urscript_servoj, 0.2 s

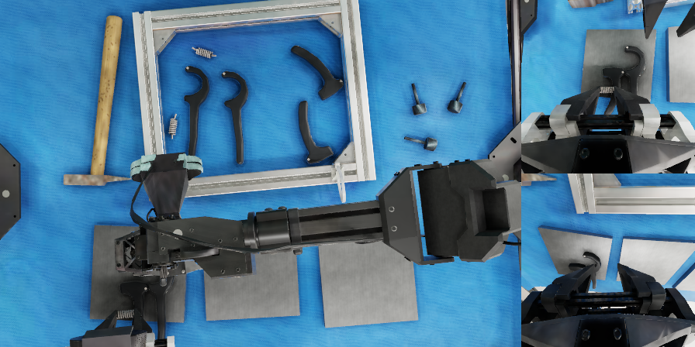R joints 6 52 -46 10 78 89, -96 115 68, -18 8 -98, 8 -99 -10, 44. L joints -47 27 10 17 84 -143, -198 201 47, 56 14 -81, 5 -99 -14, 24. Camera 1 -3 836, 2 -1 -100, -2 -100 1
servoj([0.1066, 0.9056, -0.7961, 0.1767, 1.3611, 1.5618]) # right
rq_move(77) # right
servoj([-0.8155, 0.4765, 0.1757, 0.2904, 1.4676, -2.4980]) # left
rq_move(159) # left

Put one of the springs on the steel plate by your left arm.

servoj([0.0521, 0.7732, -0.5687, 0.1259, 1.2694, 1.5011]) # right
rq_move(76) # right
servoj([-0.8001, 0.4054, 0.2162, 0.2721, 1.4408, -2.4812]) # left
rq_move(255) # left
